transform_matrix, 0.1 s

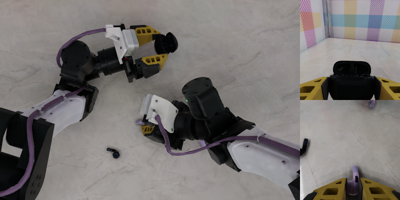R 349 -14 17, 23 75 -62, 94 -33 -6, 15. L 506 -57 85, 19 -98 6, -98 -19 3, 49. Camera 180 -3 780, 28 -3 -96, -10 -100 0
right matrix: 0.250 0.941 0.231 0.349 0.568 -0.335 0.752 -0.014 0.784 -0.057 -0.618 0.017; gripper: 0.015
left matrix: 0.016 -0.982 0.190 0.506 0.061 -0.188 -0.980 -0.057 0.998 0.028 0.057 0.085; gripper: 0.049

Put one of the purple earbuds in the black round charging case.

right matrix: 0.317 0.939 0.135 0.316 0.672 -0.323 0.666 -0.048 0.669 -0.121 -0.733 0.040; gripper: 0.000
left matrix: 0.019 -0.982 0.190 0.506 0.060 -0.188 -0.980 -0.057 0.998 0.030 0.056 0.085; gripper: 0.006
